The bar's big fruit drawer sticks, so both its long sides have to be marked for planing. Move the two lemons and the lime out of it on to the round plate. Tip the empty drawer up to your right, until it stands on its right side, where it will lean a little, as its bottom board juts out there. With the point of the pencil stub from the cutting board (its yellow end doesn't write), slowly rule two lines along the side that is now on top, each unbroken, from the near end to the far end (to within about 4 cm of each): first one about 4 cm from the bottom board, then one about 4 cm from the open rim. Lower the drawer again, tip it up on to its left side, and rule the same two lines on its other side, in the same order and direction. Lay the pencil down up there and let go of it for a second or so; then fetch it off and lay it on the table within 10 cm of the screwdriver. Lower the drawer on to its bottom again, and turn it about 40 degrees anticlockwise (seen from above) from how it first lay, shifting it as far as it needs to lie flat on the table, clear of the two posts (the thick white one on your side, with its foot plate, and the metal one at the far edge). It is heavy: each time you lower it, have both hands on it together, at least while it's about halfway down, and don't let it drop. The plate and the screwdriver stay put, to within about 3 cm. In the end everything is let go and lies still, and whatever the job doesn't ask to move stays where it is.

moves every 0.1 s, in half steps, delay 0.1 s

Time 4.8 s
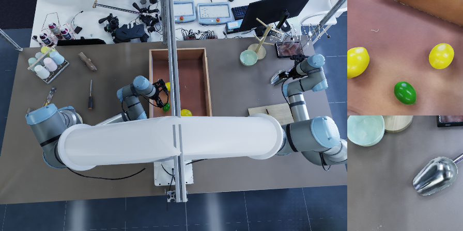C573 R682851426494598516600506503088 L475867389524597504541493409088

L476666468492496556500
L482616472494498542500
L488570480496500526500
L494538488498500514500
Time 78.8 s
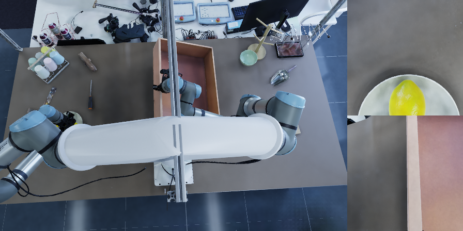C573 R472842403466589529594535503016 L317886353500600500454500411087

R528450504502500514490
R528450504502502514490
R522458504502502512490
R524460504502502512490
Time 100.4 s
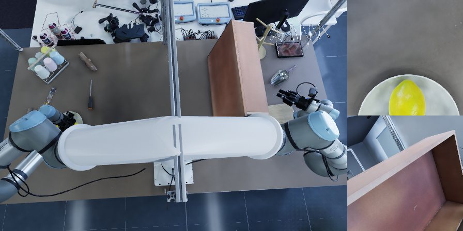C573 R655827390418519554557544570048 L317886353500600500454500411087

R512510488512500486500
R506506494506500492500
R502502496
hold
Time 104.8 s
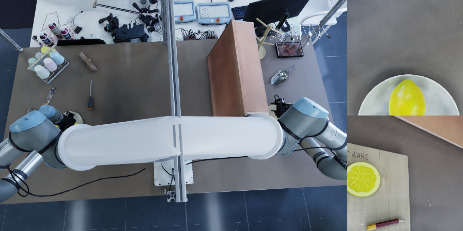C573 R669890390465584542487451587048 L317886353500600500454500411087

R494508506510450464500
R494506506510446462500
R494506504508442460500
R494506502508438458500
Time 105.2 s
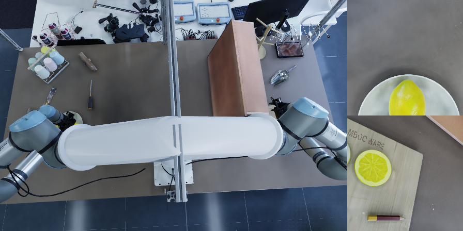C573 R668892391470587539463452579048 L317886353500600500454500411087

R494504502508436458500
R494504500506432458500
R494502498506430458500
R494502496504430458500
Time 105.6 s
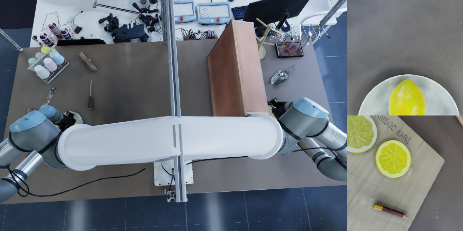C573 R668892391476591535436458564048 L317886353500600500454500411087

R496500494502428458500
R496498492500428460500
R496498490498428462500
R496496490498430464500
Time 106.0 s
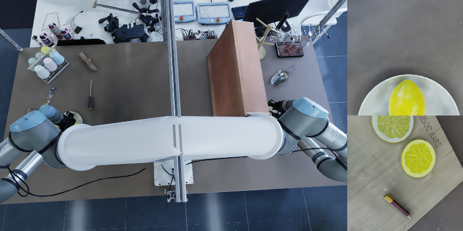C573 R667893390483594529411473537048 L317886353500600500454500411087

R496494490496432468500
R496492488496434470500
R496492488494438472500
R496492488494442474500
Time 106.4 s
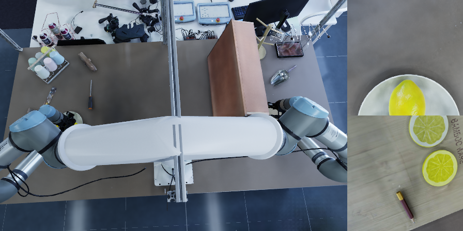C573 R667892389488596524402485514048 L317886353500600500454500411087

R498492488494446478500
R498492488494452480500
R498492488494458484500
R498492490496464488500
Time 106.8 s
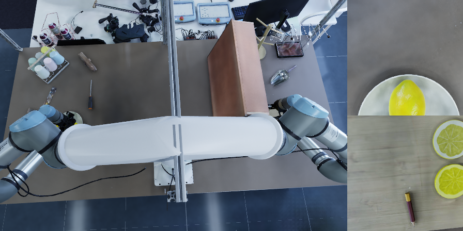C573 R667891388493598520401495491048 L317886353500600500454500411087

R498494492496472490500
R498496494498480494500
R500496498498488496500
R500498498498494498500
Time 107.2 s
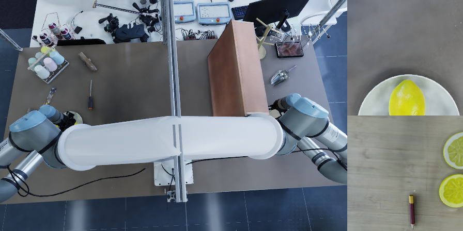C573 R666891387496598517402499478048 L317886353500600500454500411087

hold
hold
hold
hold
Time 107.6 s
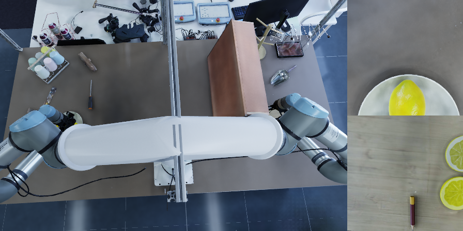C573 R667891386496599516403500476048 L317886353500600500454500411087

hold
R500510496502500500478
R500520492502500500479
R502528486502500500478
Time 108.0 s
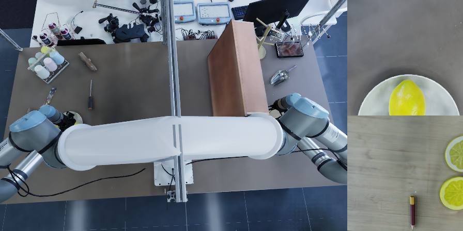C573 R666891386496599516403500476048 L317886353500600500454500411087

R504526486
R508528484500500500491
R508526484
R508528484
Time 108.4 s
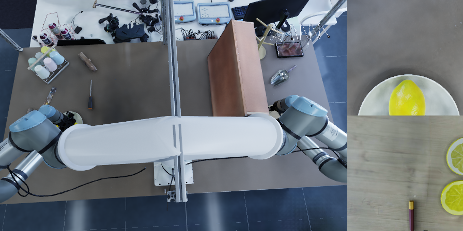C573 R666894385496598517403500476026 L317886353500600500454500411087

R508528484
R508526484
R506524486
R506522486
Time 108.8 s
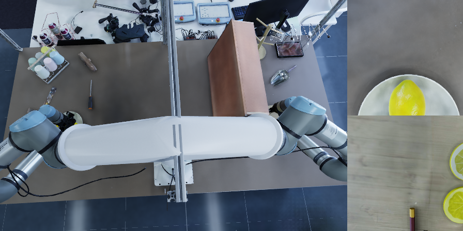C573 R667897383495598517403500476026 L317886353500600500454500411087

R506520488
R506518490
R506518492
R504516494
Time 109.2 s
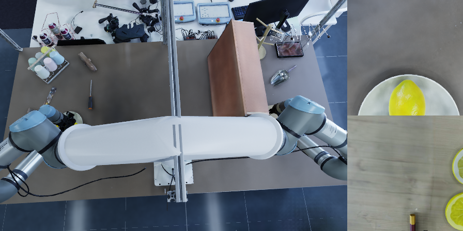C573 R667899382495598517403500476026 L317886353500600500454500411087

R504516494
R502514496
R500512498
R500512498
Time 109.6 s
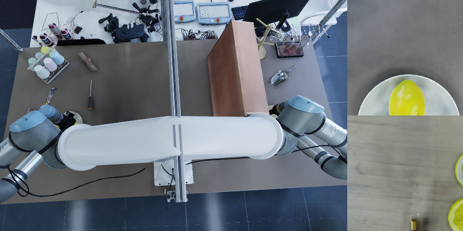C573 R668901382496598517403500476026 L317886353500600500454500411087

R500510500
R500510500
R500510500
R500508500
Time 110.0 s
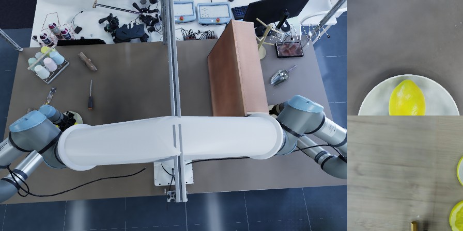C573 R668902382496598517403500476026 L317886353500600500454500411087

R500508500
R500508500
R500508500
R500508500
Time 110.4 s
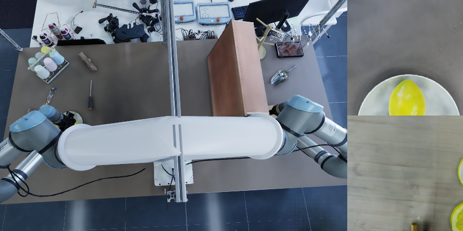C573 R668902382496598517403500476026 L317886353500600500454500411087

R500508500
R500508500
R500510500
R500508498
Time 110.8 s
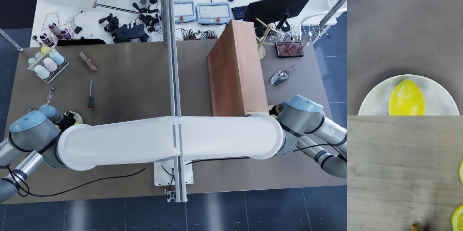C573 R668903382496598517403500476026 L317886353500600500454500411087

R500506498
R500504500
hold
hold
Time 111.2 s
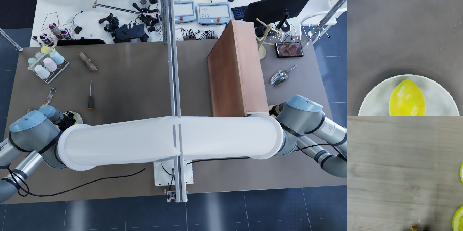C573 R668904381496598517403500476026 L317886353500600500454500411087

hold
R500502500
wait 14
R500504498
R500504498
R500504498
R500506498
R500506498
R502506498
R500500500
hold
hold
hold
R500498500
R500496500
R500486500
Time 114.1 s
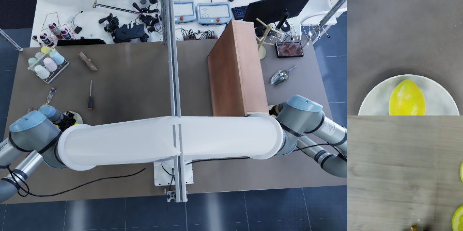C573 R668904382496598517403500476026 L317886353500600500454500411087

R500486500
R500486500
R504492498
R504494498
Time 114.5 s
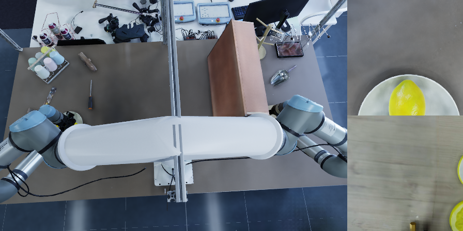C573 R667903382496598517403500476026 L317886353500600500454500411087

R504498498
hold
hold
hold
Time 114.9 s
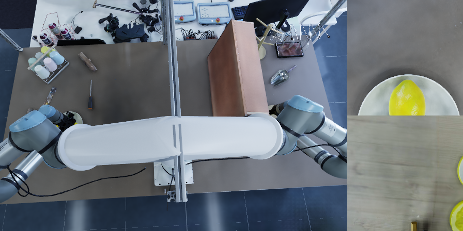C573 R668902382496598517403500476026 L317886353500600500454500411087

hold
R500504498
R502506498
R502508498
R502508498
R500508498
R500506500
R498504500
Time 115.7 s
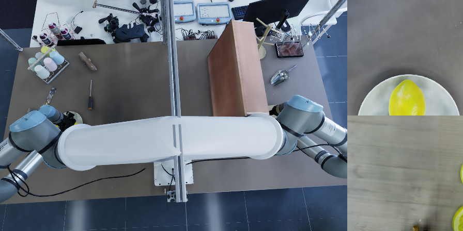C573 R668903381496598517403500476026 L317886353500600500454500411087

hold
R496502502
R496500502
R496500502
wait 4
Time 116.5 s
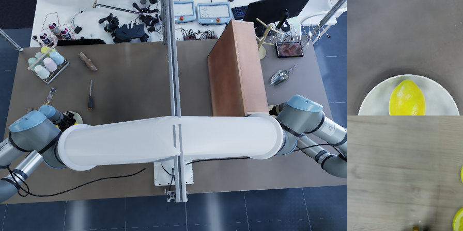C573 R668904381496598517403500476026 L317886353500600500454500411087

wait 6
R502500500500500500474
R502500500500500500474
R502500500500500500474
hold
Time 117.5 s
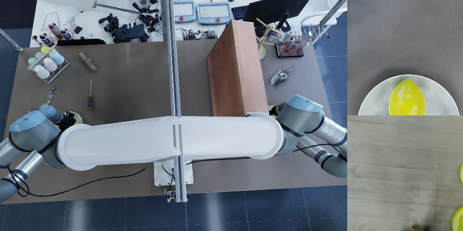C573 R668904381496598517403500476020 L317886353500600500454500411087

R502500500500500500486
R502500500500500500493
R500500500500500500493
R500500500500500500493
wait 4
R500488500
R500476500
R500466500
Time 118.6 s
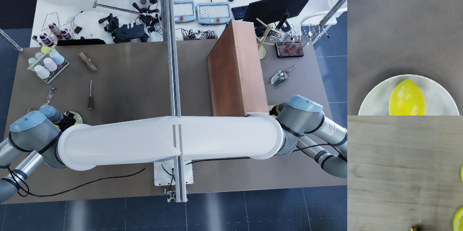C573 R668903381495598517403500476007 L317886353500600500454500411087

R502466498
R502462498
R502458498
R502454498
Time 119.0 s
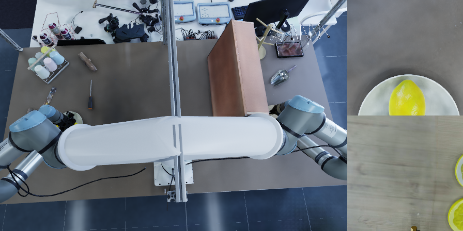C573 R668899381495598517403500476007 L317886353500600500454500411087

R502460498
R500470500
R500482500
R500490500
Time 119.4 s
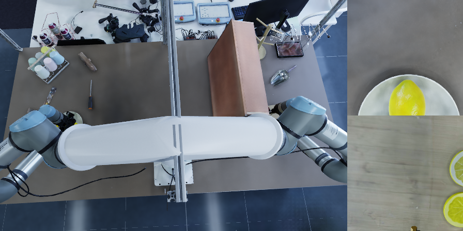C573 R668894381495598517403500476007 L317886353500600500454500411087

R502496498
R502498498
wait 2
R502496502500504500493
R506490510502510500493
R514480520502524502493
